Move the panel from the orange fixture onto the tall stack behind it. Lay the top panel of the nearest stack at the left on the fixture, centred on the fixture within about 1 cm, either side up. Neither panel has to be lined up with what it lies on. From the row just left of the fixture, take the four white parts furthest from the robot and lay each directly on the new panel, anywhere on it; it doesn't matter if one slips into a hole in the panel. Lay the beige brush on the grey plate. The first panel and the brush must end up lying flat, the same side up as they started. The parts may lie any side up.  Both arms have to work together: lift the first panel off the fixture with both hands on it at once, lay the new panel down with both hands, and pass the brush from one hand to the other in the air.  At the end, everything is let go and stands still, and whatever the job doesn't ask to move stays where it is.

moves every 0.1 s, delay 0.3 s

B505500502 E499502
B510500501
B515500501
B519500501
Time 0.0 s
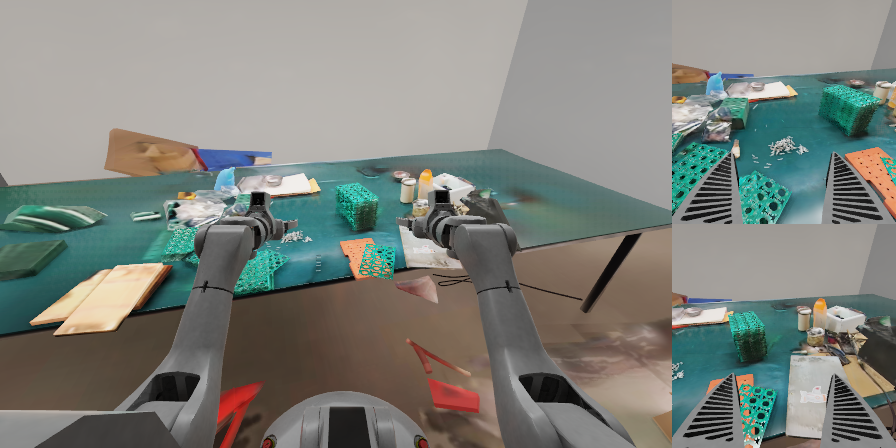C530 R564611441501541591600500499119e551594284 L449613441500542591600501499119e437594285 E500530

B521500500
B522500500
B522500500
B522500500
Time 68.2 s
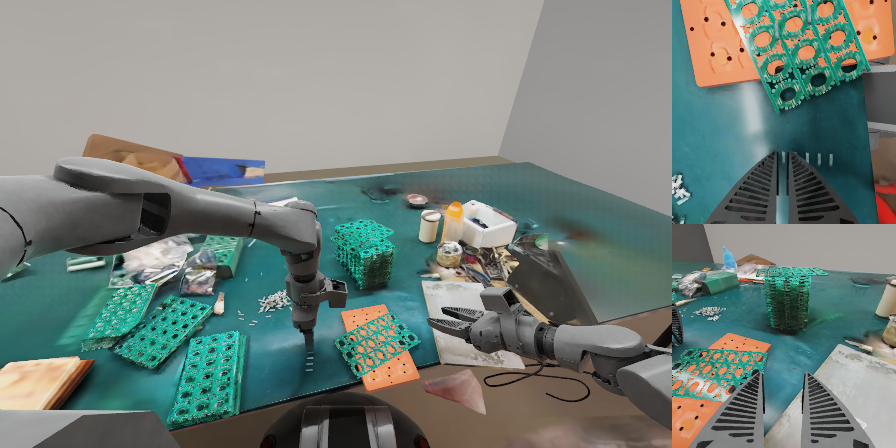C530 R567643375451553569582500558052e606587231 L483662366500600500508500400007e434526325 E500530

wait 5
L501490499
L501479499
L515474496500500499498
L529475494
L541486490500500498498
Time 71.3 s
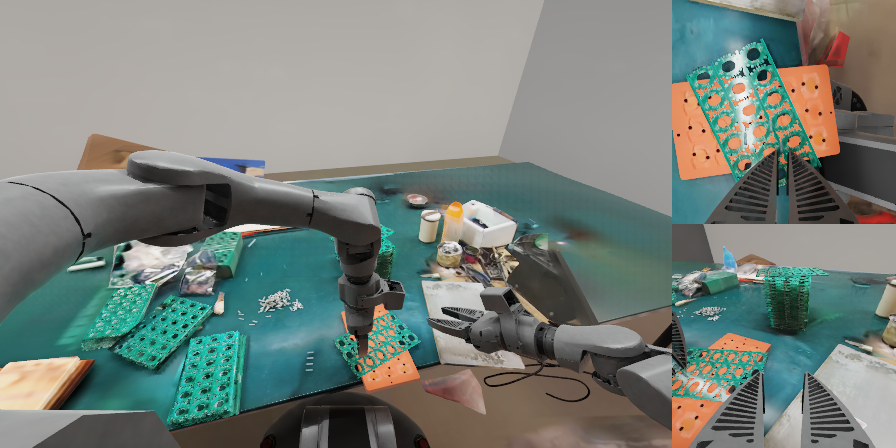C530 R567643375451553569582500558052e606587231 L514655357506600500508500400012e451523327 E500530

L450499508
L453502508500500502500
L471511505e490497498
L488518503
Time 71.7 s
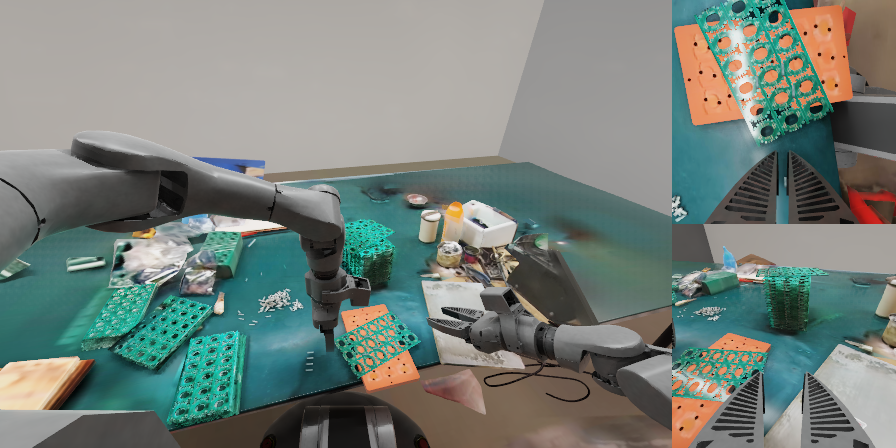C530 R567643375451553569582500558052e606587231 L494655360502600500508500400012e440519326 E500530

L498512501
L500505499
hold
hold
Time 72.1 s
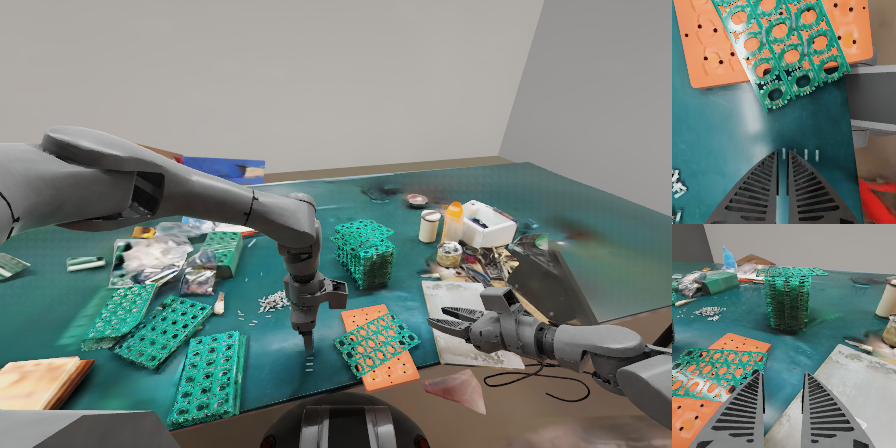C530 R567643375451553569582500558052e606587231 L483660362500600500508500400012e435518325 E500530

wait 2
L500502500
L500505500
L500505499
L500504499
L500503500
L500503500
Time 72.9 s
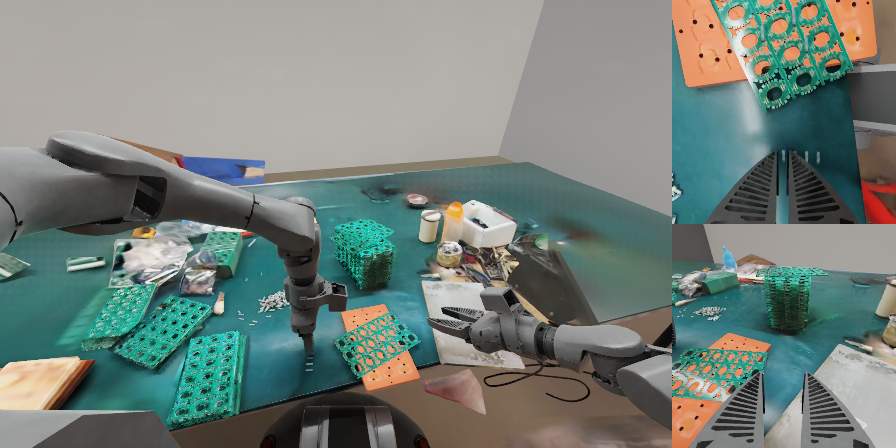C530 R567643375451553569582500558052e606587231 L483661361500600500508500400012e435519326 E500530

hold
hold
hold
hold
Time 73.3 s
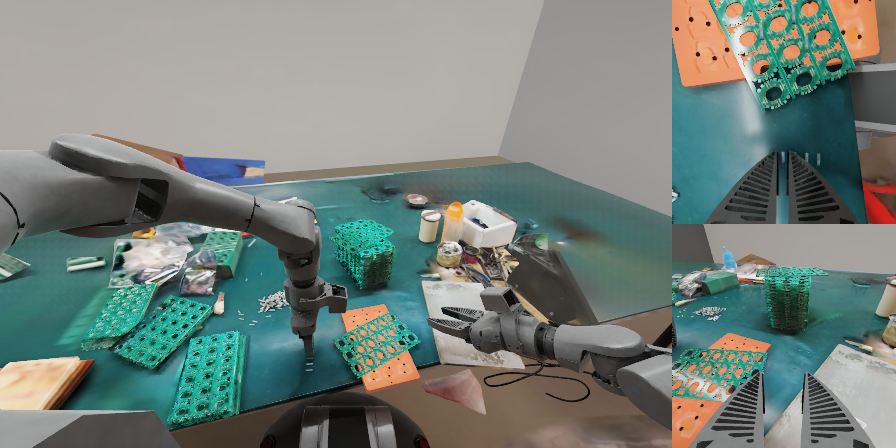C530 R567643375451553569582500558052e606587231 L483662361500600500508500400011e435520326 E500530

L500501500500500500488
L500501500500500500488
hold
hold
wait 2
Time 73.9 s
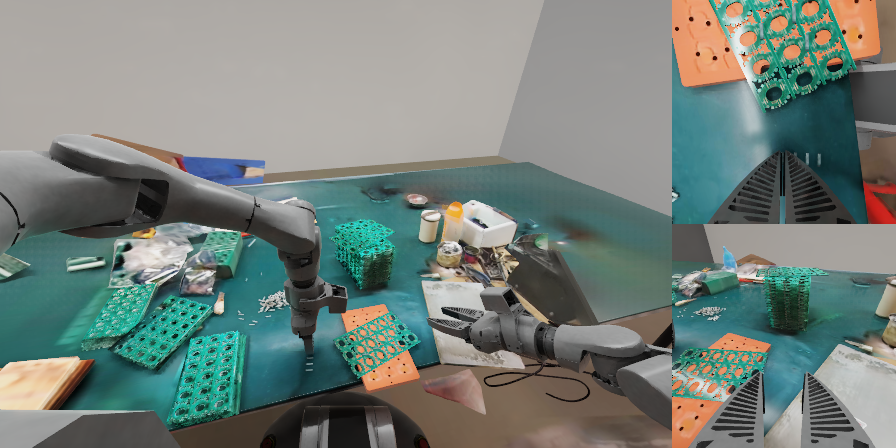C530 R567643375451553569582500558052e606587231 L483662362500600500508500400002e435520326 E500530

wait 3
L501488500
L501476500
L519474502500499499498
L536478505501499498498
L548489506500500498498
L552498506500500497498
L553504503499500497498
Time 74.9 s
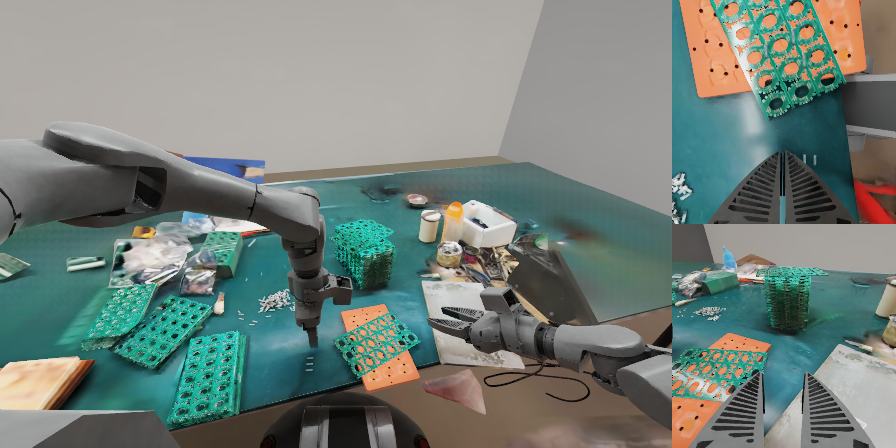C530 R567643375451553569582500558052e606587231 L488655362502600500508500400002e437517326 E500530

L550506501499500497498
L533511499
L514516498
L503511498
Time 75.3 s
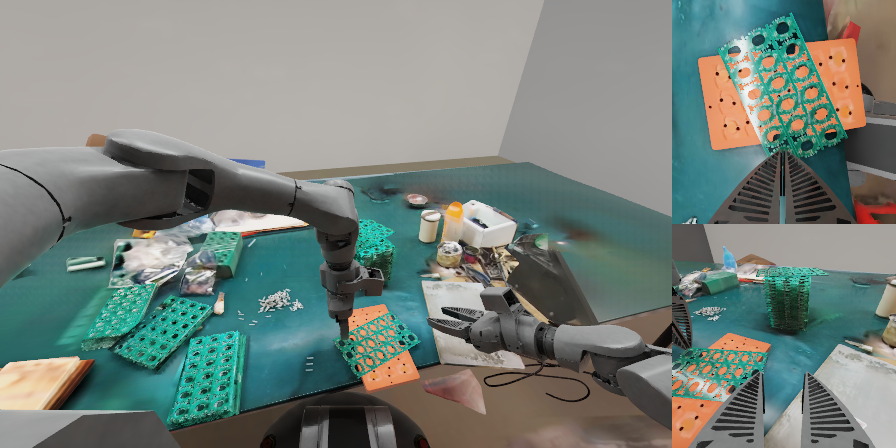C530 R567643375451553569582500558052e606587231 L508654366506600501508501400002e450519327 E500530

L501504498
hold
hold
hold
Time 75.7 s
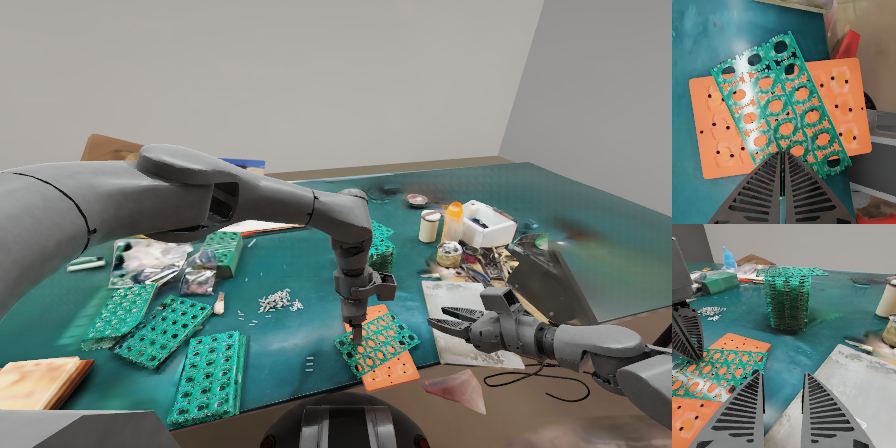C530 R567643375451553569582500558052e606587231 L514658366507600501508500400002e456523327 E500530

L500500499500500500514
L500500499500500500510
L500498499500500500507
L500497499
L496486501500498500500
L492474503500496500500
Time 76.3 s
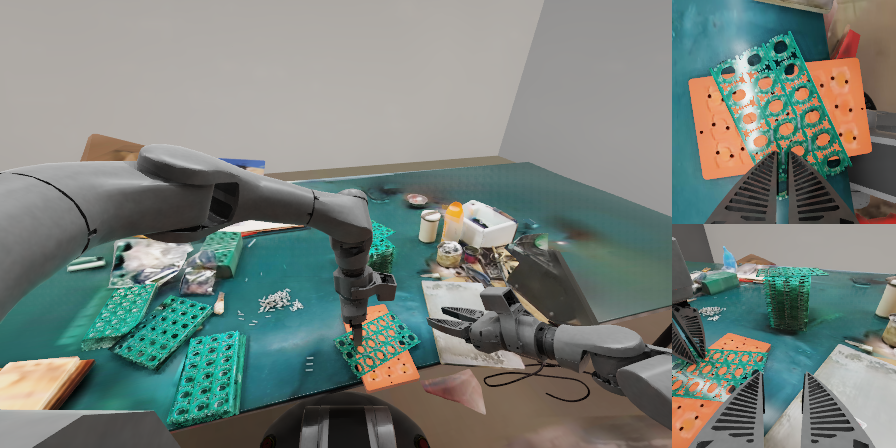C530 R567643375451553569582500558052e606587231 L514658366507600501508500400012e456523327 E500530

L473476512501488500509
L456483518501480499509
L445489518500476499513
L443493516499476499509e461495495
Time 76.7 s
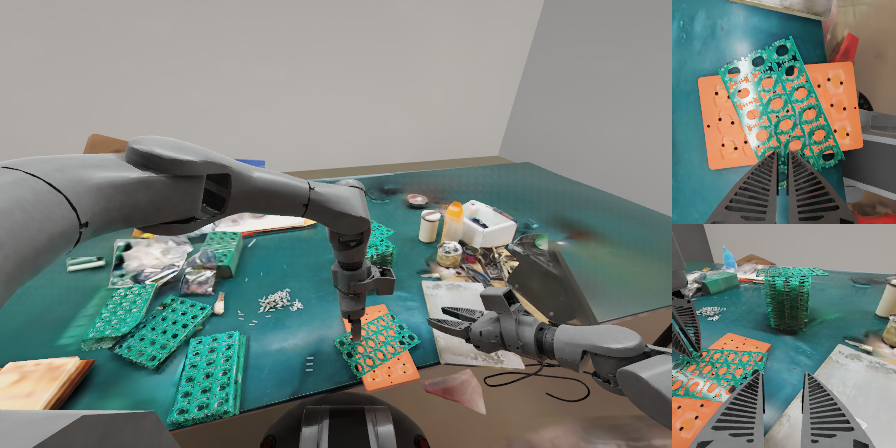C530 R567643375451553569582500558052e606587231 L512652367508600501513500401013e451520327 E500530

L443495515499477500511e465494493
L446489524502476499508
L445491520501476499509
L442497515500476499506e469498489
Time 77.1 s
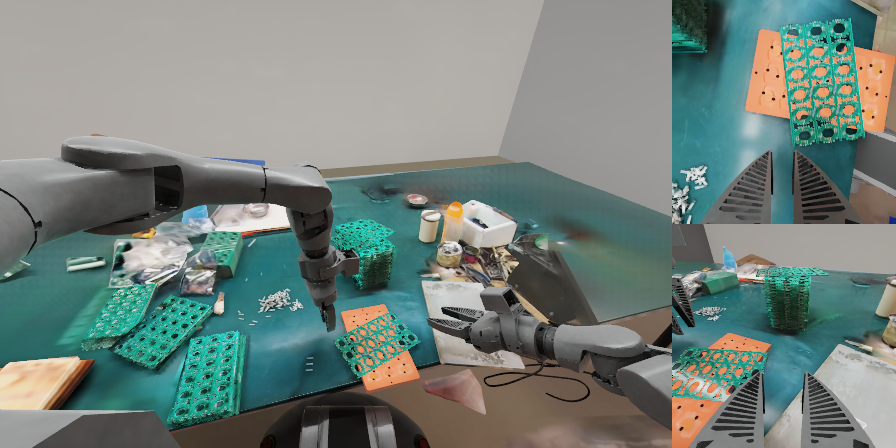C530 R567643375451553569582500558052e606587231 L492648373509600504543500410028e436519326 E500530

L444498515501476499506e472495489
L446494523503476499500
L447495523503477498500
L448498520503477498500
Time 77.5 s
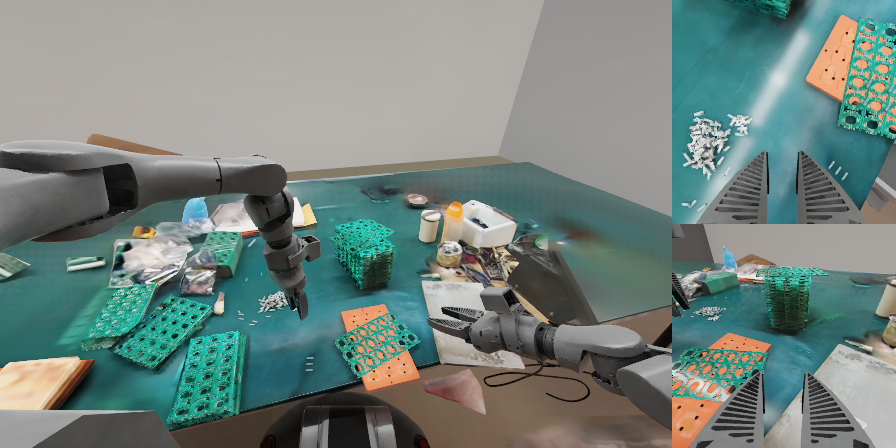C530 R567643375451553569582500558052e606587231 L472646381508599508570500429039e423519322 E500530

L447500518503476498500
L448501517503476498500
L447503517503476499500e485500490
L448504518504477499500e489501492
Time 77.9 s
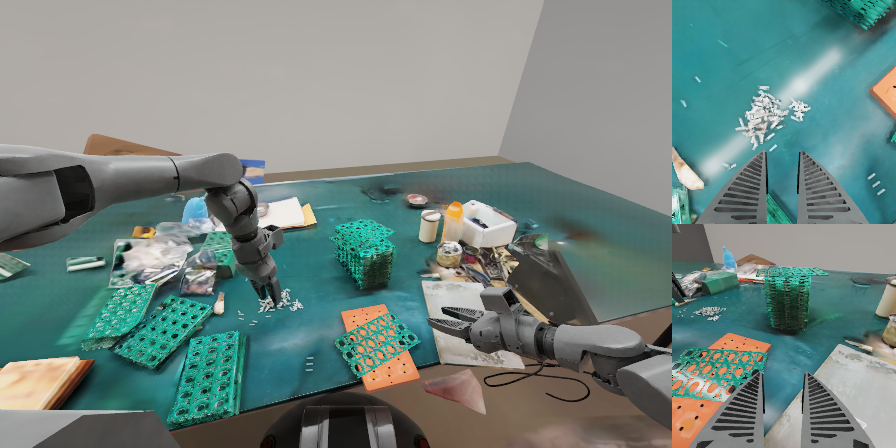C530 R567643375451553569582500558052e606587231 L451644390507599516589501455041e413519317 E500530

L448503522505477499500
L448504521504476499500
L449509517503477500500
L450510517503477500500
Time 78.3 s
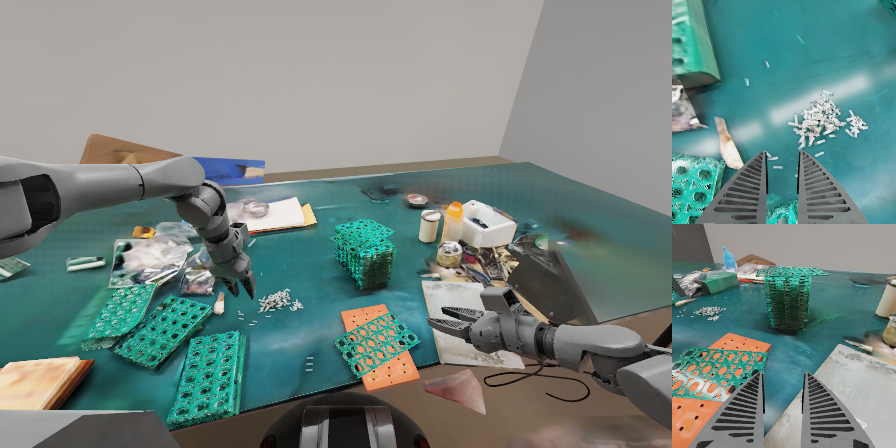C530 R567643375451553569582500558052e606587231 L430645397502597522599501487041e408521313 E500530

L467517511502484499500
L483523506502492500500
L496516502
L499507499
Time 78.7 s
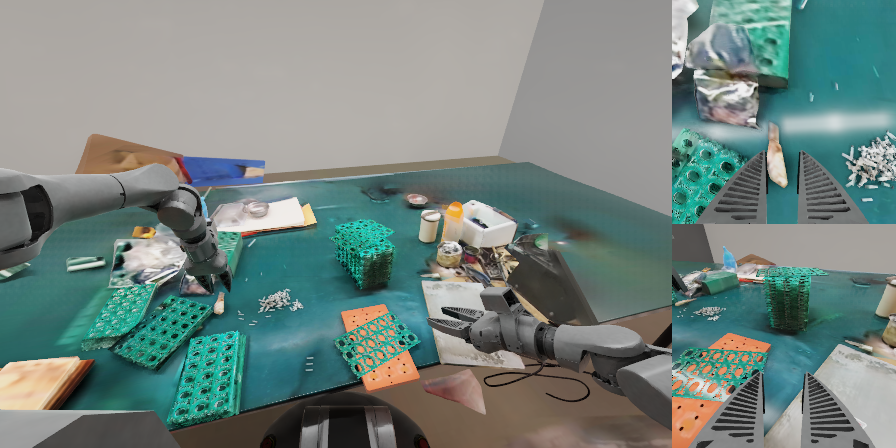C530 R567643375451553569582500558052e606587231 L410649404494596526598501519041e407524313 E500530

L501501500
hold
hold
L499506500499497499500
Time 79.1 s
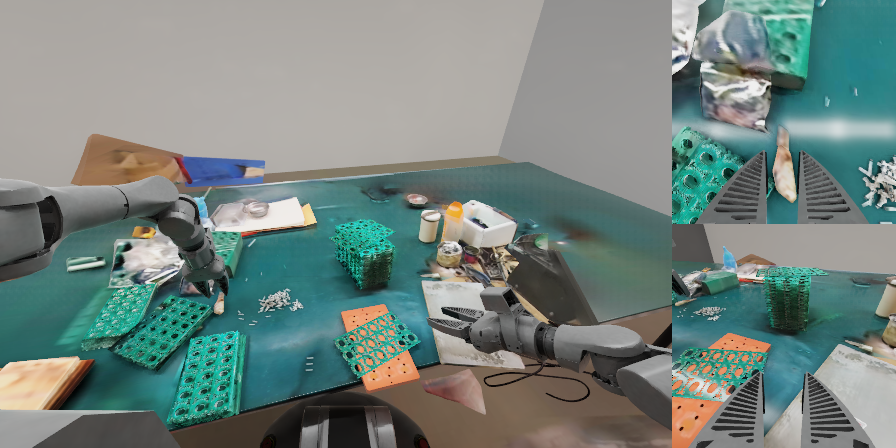C530 R567643375451553569582500558052e606587231 L407654405493596527597501523041e409527314 E500530

L499511499499495499500
L502510498500497499500
L502508499
L502507500
L502507500
L501507500
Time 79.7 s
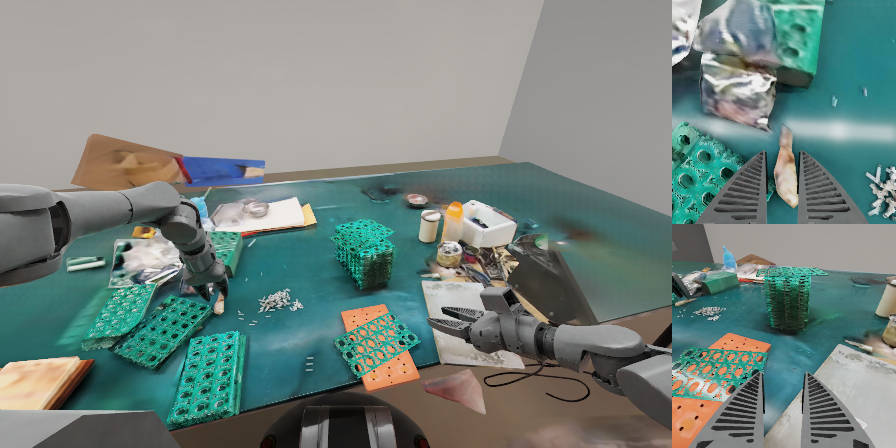C530 R567643375451553569582500558052e606587231 L406657405492596527596500527041e411529315 E500530

L500506500
L500505500
L500504500
L501504499
